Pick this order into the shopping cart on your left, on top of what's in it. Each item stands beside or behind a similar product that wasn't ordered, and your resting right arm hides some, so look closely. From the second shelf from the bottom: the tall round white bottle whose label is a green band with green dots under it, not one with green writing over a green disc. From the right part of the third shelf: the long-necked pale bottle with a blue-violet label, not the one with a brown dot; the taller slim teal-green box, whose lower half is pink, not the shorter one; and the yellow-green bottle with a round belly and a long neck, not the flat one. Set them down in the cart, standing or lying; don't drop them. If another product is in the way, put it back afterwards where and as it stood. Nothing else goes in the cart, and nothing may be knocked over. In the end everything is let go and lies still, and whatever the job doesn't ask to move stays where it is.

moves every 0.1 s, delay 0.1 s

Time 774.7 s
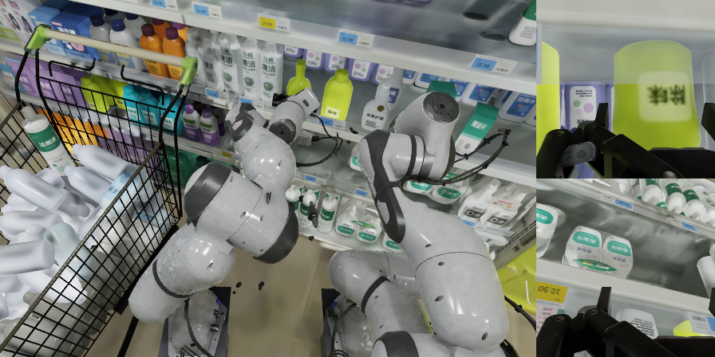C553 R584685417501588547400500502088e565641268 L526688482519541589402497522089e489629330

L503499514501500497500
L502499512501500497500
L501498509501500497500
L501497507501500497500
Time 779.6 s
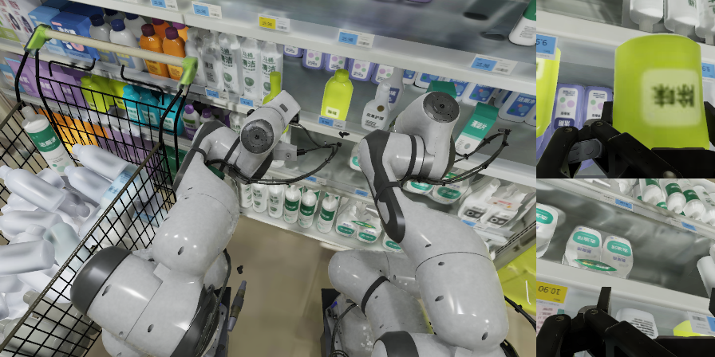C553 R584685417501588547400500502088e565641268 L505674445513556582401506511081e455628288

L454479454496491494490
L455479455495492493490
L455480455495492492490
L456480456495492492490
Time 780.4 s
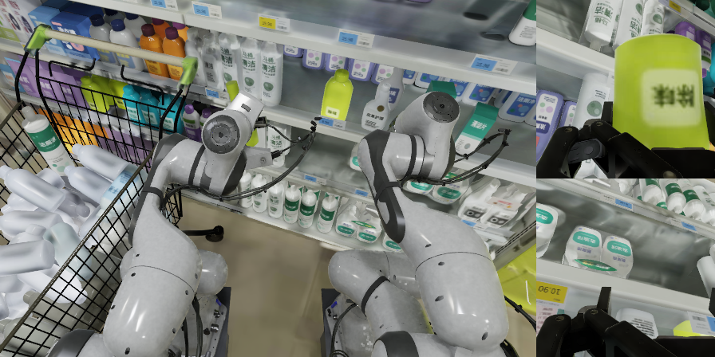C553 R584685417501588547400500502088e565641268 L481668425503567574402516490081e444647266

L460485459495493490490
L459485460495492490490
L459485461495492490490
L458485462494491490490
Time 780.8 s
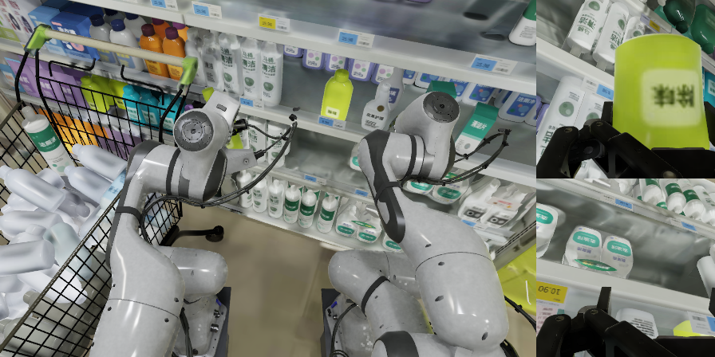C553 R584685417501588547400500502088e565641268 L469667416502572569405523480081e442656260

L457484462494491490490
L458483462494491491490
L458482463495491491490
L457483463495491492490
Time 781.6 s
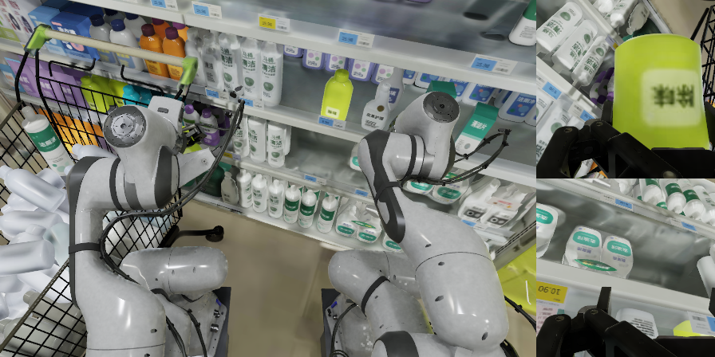C553 R584685417501588547400500502088e565641268 L445664398503582558415533458081e447668254

L457486464494491491490
L457487464494491491490
L457488464494492491490
L457489464494492492490
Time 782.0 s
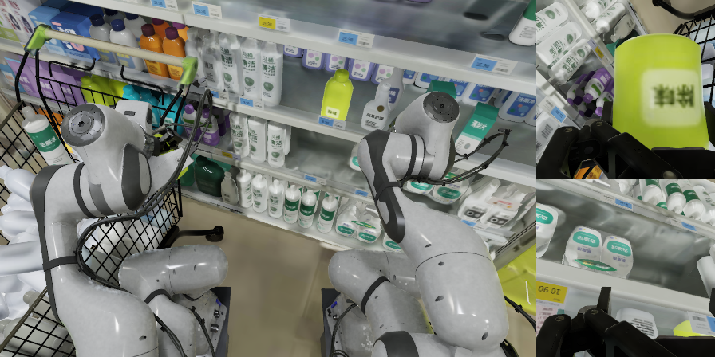C553 R584685417501588547400500502088e565641268 L433662389504585552423536447081e451669254

L457490464493492492490e508493504
L458490465493492492490e508488505
L457491465493491492490
L455492466492492492490
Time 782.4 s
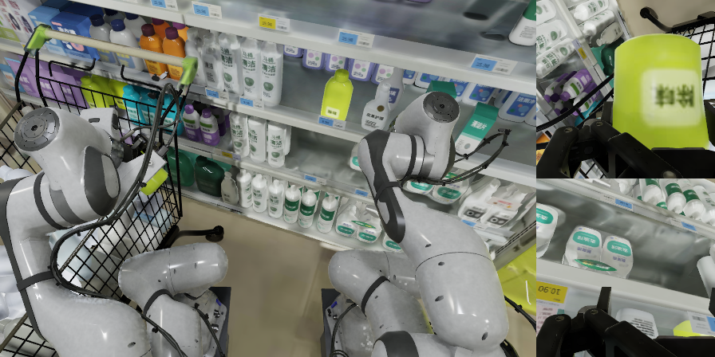C553 R584685417501588547400500502088e565641268 L422661379506588547432538438081e454668255

L455492466492492492490
L455493467492493491490
L455494467492493491490
L456495467492493491490
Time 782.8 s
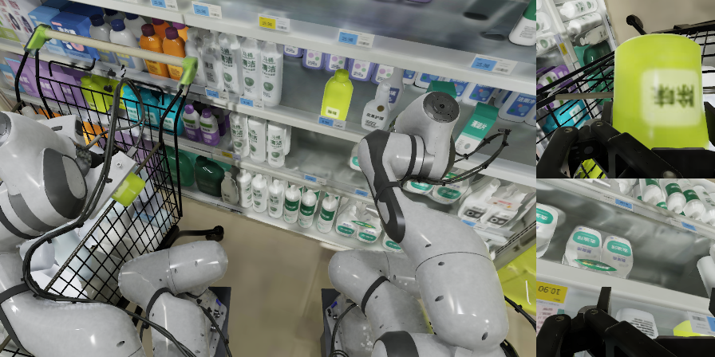C553 R584685417501588547400500502088e565641268 L410661370507590542442539428081e457665257

L456496466492493492490
L456497466491493492490
L457497465491493492490
L457499465491493491490
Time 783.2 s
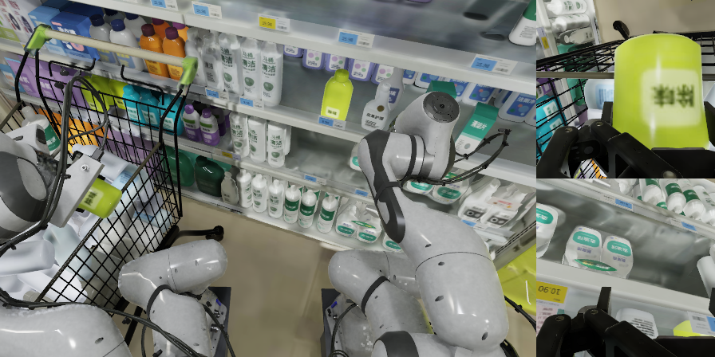C553 R584685417501588547400500502088e565641268 L398661361510592537453537420081e457660259

L457500465492492491490
L457501465492492491490
L458503464491492491490
L459504464491492491490e487472517
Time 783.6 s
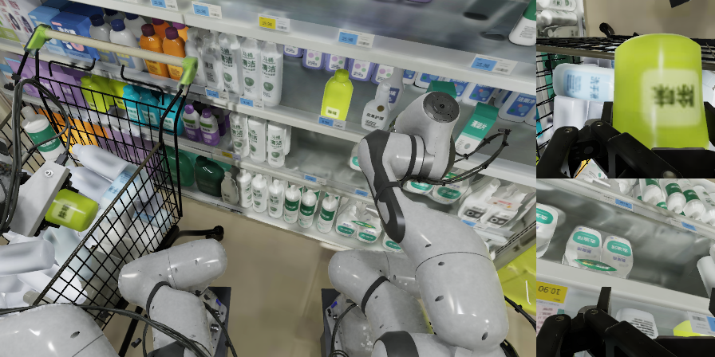C553 R584685417501588547400500502088e565641268 L386663352514594532465535413081e455654262

L460505464491493491490
L460508464491493491490
L461510463491493491490
L462511463491493491490
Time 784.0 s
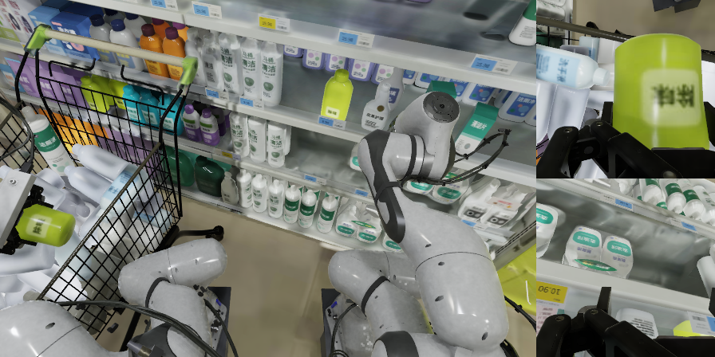C553 R584685417501588547400500502088e565641268 L375665343518595527477531408080e453648266

R500499501 L464513462491493491490
R500498501501501500500 L465514462491493491490
R499497502 L466515462491493491490
R497486508508505498500 L468517463491494491490
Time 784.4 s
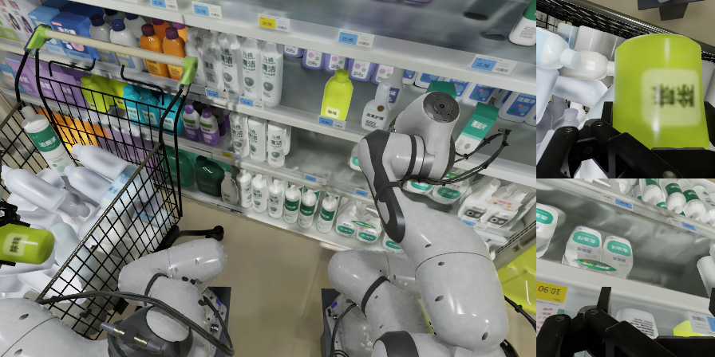C553 R584685417501588547400500502088e565641268 L365670333522595522490525404080e450643269

R495474514515509496500 L469518463491494491490
R492465519521513495477 L472520463491494491490
R492462519524515494477 L473522464491495491490
R494464518526516494481 L476524464491495491490
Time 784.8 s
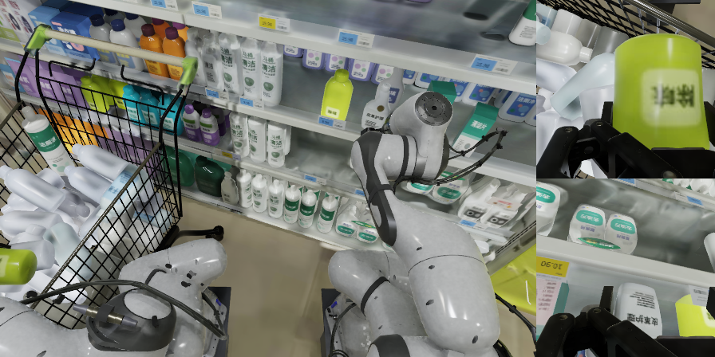C553 R582678422507582557400502509080e563642267 L356677323526595518503518402080e446639273

R495466518526516494491 L478526464491495491490
R498469519527515494500 L481528465492495492490
R500471521527515494500 L483529465492496492490
R503478523526513494500 L486530468493496493490
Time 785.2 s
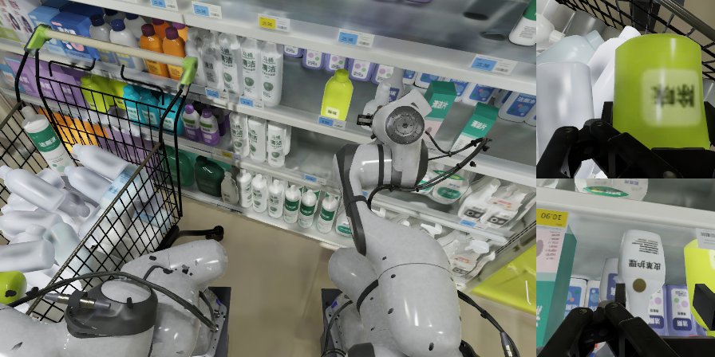C553 R579666429520564574403503524065e553646266 L350686313532594513512510401080e441636275

R505484523524511495500 L487529472494497494490
R506491518517508496500 L489522480496499495490
R508499518512506498500 L492518486497500496490
R508503518508503499500 L493515490498501497490
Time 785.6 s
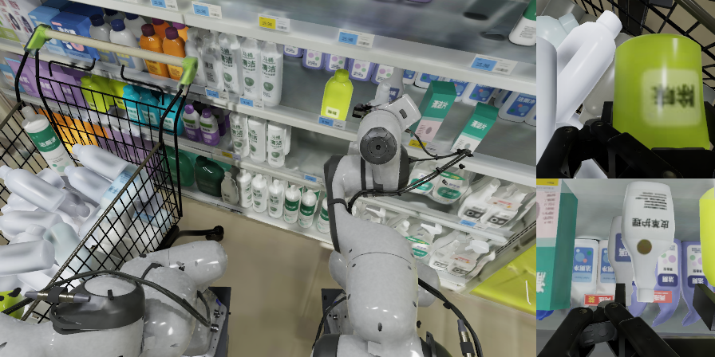C553 R580661435531545584406502534065e542646269 L348694305536593510519504402080e439636276

R507505519506502499500 L494514491498502497490
R506506518504501500500 L494513492498502497490e490498504
R504506517503501500500 L495512493499503498490e490498504
R503504515503501500500 L496511494499503498490
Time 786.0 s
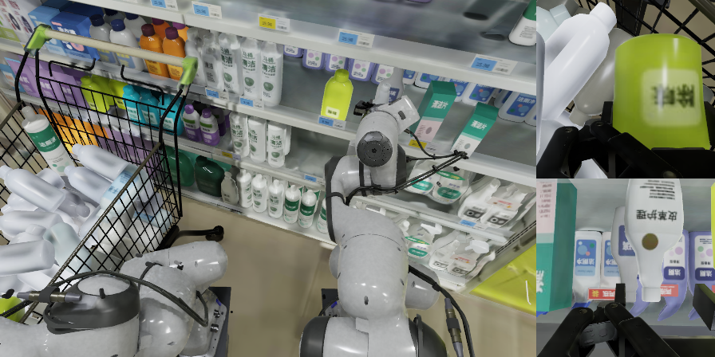C553 R582662439533541585407501536065e539642275 L347698303538592510521502402080e437636276

R502502513503501499500 L497510494499503498490
R502501513503501499500 L497510494499503498490
R502500513504501499500 L497511495499503498490
R501499511503500500500 L498510496499504498490
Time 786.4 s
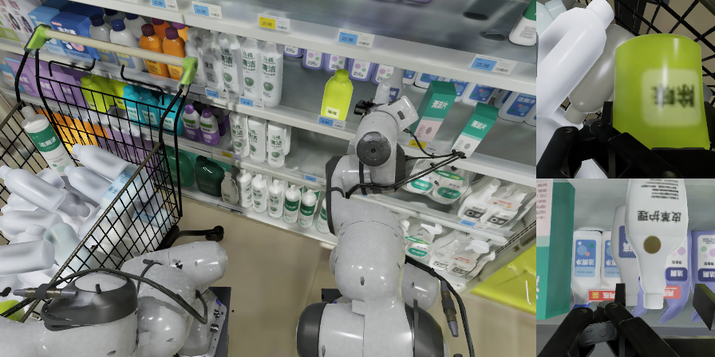C553 R583664442534540585407501536065e537639279 L346700301538592510522502402080e437635277

R500498508 L498508497499504498490
R499498506 L499507498499504498490
R498496505 L499506498499504498490
R498495504 L499505498499504498490
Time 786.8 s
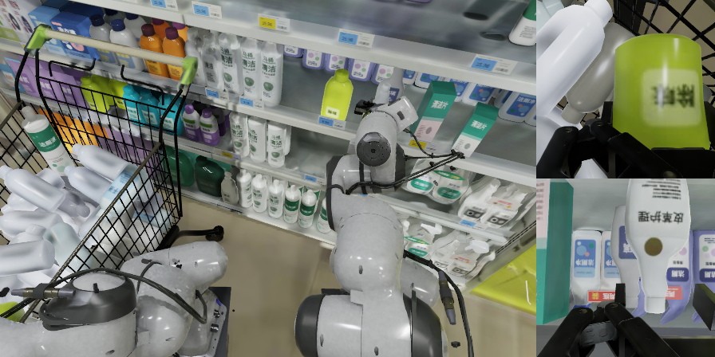C553 R584665444534539586407500536065e537637282 L346701301538592510523501403080e436635277

R498495504 L498505499499504499490
R498495504 L498505499499505499490
R498495504 L498505499500505499490
R498495504 L499505499500505498490
R499496503 L499505499500504498490
R500497503 L499505499500504498490
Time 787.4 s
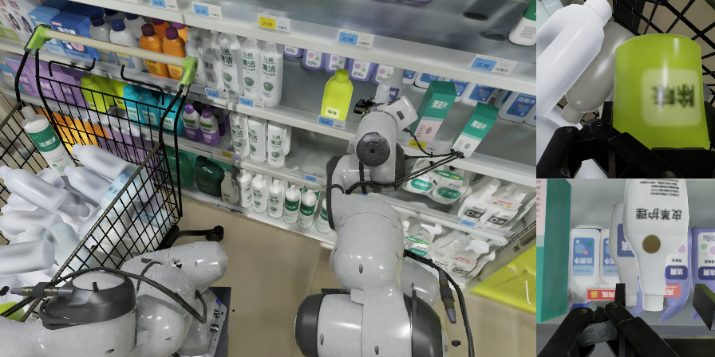C553 R583664444533538586407500536065e537637282 L346701301538592510522501403080e436635277

R500499502 L499505499500504498490
L499504499500504499490
L499504499500504499490
L499504499500504499490
